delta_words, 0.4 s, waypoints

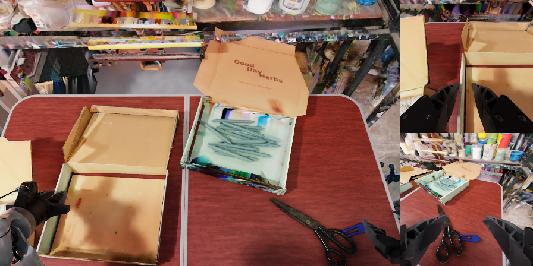R 412 669 148, -29 59 75, 94 1 35, 79. L -389 780 241, 4 76 65, 100 -2 -5, 25. Camera 835, 0 88 48, 100 0 0

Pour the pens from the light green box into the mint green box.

L left 8 up 77 near 28 tipleft 1 open 1
